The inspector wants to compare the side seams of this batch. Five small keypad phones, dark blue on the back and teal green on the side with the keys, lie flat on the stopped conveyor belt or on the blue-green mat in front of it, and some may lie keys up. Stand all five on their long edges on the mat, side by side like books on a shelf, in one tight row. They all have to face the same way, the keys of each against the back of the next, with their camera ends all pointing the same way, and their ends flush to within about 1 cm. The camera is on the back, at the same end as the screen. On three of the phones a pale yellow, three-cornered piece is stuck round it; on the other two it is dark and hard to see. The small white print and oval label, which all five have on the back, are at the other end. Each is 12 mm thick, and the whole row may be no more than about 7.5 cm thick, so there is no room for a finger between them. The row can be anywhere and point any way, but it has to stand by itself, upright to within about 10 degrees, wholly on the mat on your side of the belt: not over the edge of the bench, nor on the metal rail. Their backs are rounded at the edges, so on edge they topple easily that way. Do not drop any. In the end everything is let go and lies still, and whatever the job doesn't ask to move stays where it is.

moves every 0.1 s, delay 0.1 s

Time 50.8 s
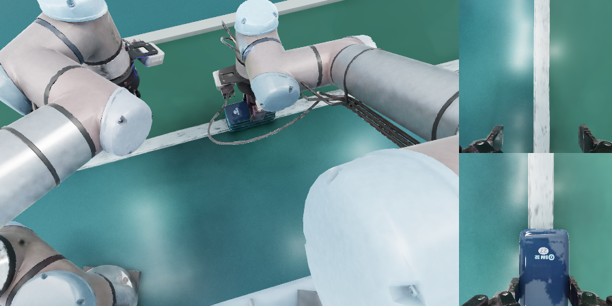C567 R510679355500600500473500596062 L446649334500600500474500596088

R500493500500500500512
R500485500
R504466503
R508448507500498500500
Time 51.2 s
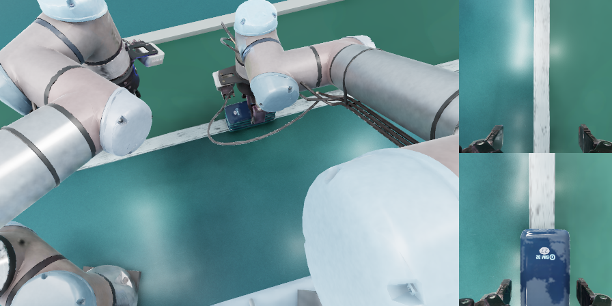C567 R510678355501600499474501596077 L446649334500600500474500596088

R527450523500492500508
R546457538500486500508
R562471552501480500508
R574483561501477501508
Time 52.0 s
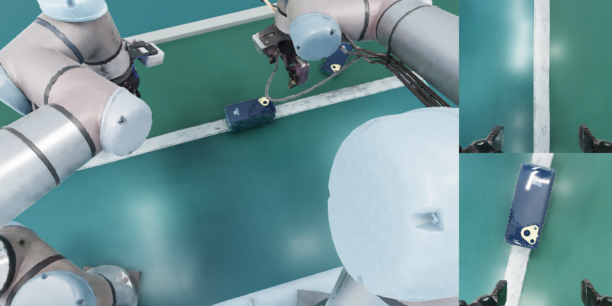C567 R533665375500600500450500587085 L446649334500600500474500596088

R585501569500473500500
R586502569500473500500
R585502568500474500500
R585502567500474500500
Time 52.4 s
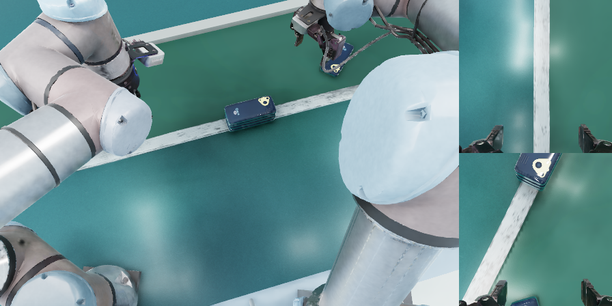C567 R553666391500600500432500573085 L446649334500600500474500596088

R577501561500476500500
R570501555500479500500
R555501543500483500500
R542500533500487500500
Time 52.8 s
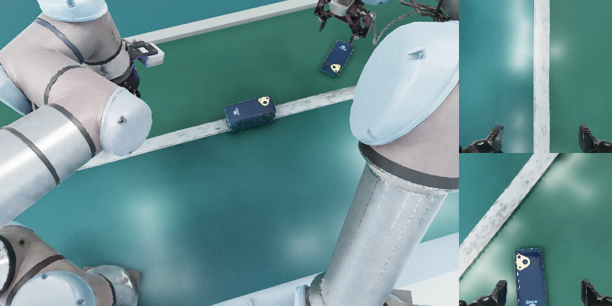C567 R574666408500600500418500557085 L446649334500600500474500596088

R527500521500492500500
R516499512500495500500
R509499506
R505499503
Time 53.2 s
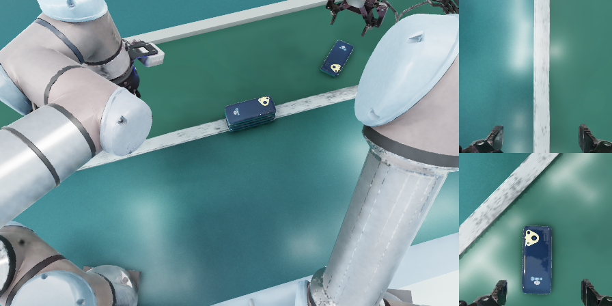C567 R580667412500600500414501551085 L446649334500600500474500596088

R503499501
R502499501
hold
hold
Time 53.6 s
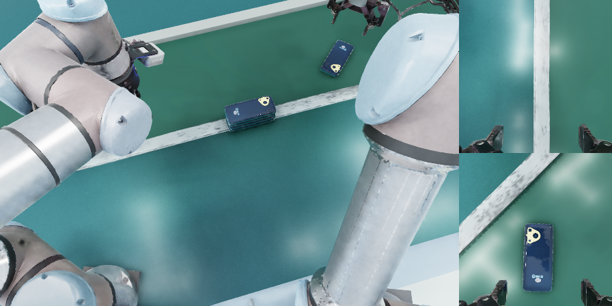C567 R580667413501600500414501550085 L446649334500600500474500596088

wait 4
R499506499
R499511498
R499528495500501500500
R498544493
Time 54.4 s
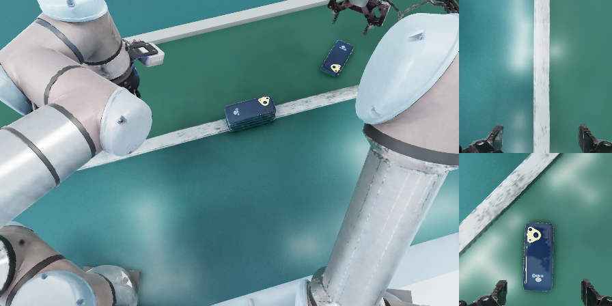C567 R581667413500600500414500550085 L446649334500600500474500596088

R498556491
R498564490500502500500
R498559491
R498553492
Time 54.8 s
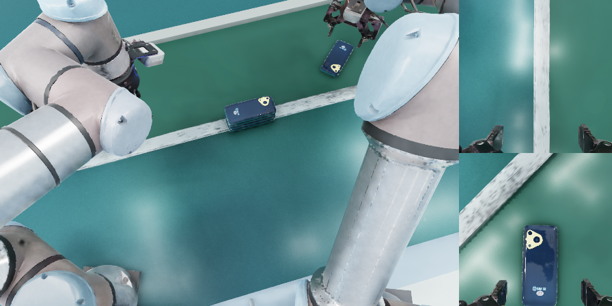C567 R580679411500600500414500551085 L446649334500600500474500596088

R499542494
R499533496
R499522497
R500514498
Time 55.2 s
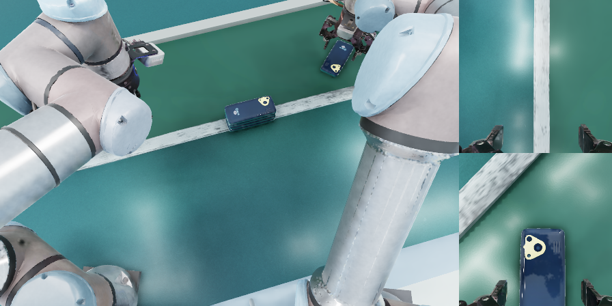C567 R580690409500600500415500552085 L446649334500600500474500596088

R500508499
R500504499
R500502499
hold
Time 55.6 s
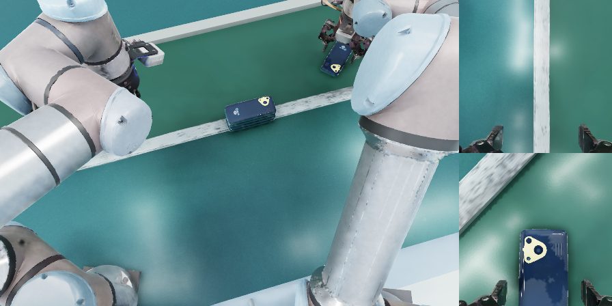C567 R580692409500600500415500552085 L446649334500600500474500596088

hold
hold
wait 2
R500499501500500500460
R500499501500500500460
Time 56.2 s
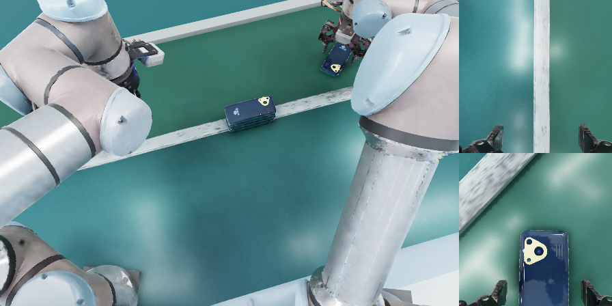C567 R580693409500600500415500552085 L446649334500600500474500596088

R500499501500500500460
hold
R500499501500500500469
R500499500500500500482
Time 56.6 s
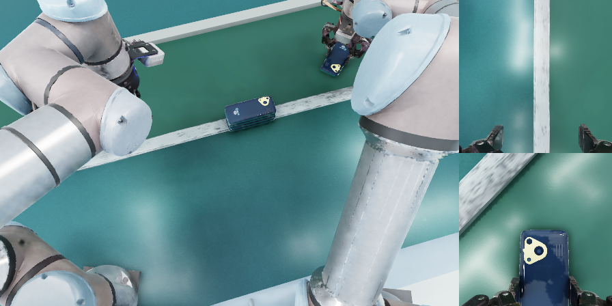C567 R580692409500600500415500552058 L446649334500600500474500596088

R500493500500500500482
R500487500500500500482
R493469497500495500490
R487452495500490500490
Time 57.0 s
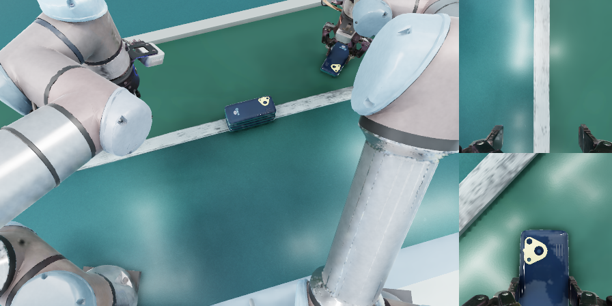C567 R580692409500600499415501552058 L446649334500600500474500596088

R465451485501471500490
R444456475501453500490
R426467466501438500490
R414477459500429500490
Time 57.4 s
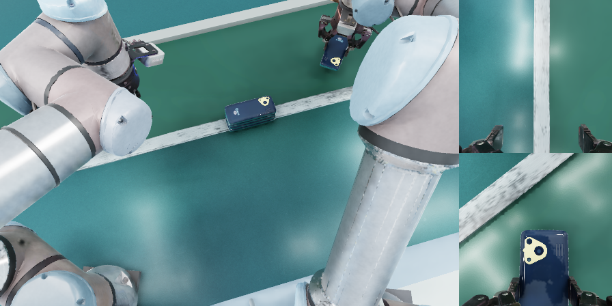C567 R573681406500600500406500534058 L446649334500600500474500596088

R408482456500423500490
R405485455500421500490
R404487455500420500490
R404488455500419500490
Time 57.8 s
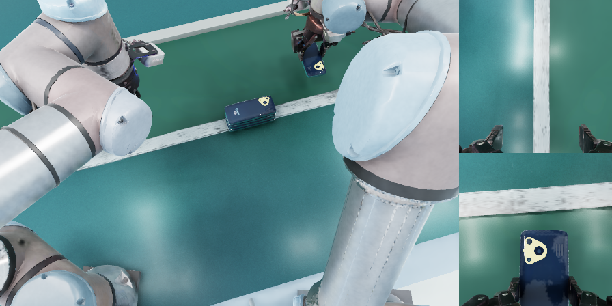C567 R551677396500600500404500473058 L446649334500600500474500596088

R404488454500419500490
R403488454500419500490
R404488454500420500490
R405488455500420500490
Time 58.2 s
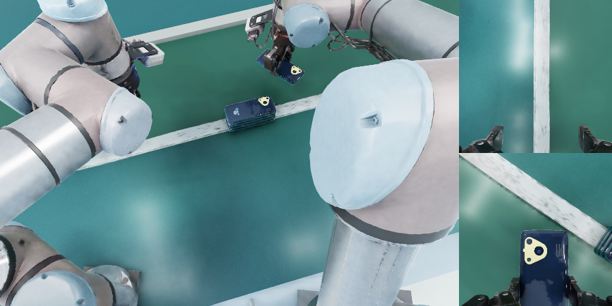C567 R525674385500600499449500414058 L446649334500600500474500596088

R414489459500427500490
R422490462500434500490
R440492470500449500490
R454494477500462500490
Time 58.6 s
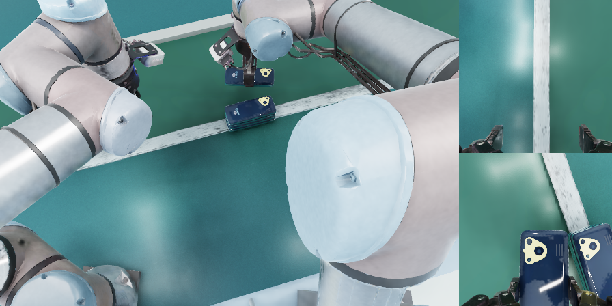C567 R507672376500600499499499400058 L446649334500600500474500596088

R471495485500476500490
R483496492500486500490
R491497496501492500490
R495497498501496500490
